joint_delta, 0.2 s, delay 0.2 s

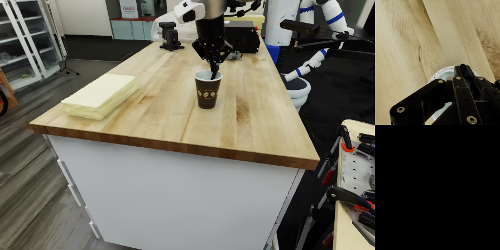R joints 12 10 1 -115 -22 120 -65, 567 58 124, 0 -35 -94, -100 1 -1, 10. Camera 290 626 333, 46 -68 -57, -83 -56 -1

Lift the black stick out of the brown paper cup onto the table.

R502471501531512444479491
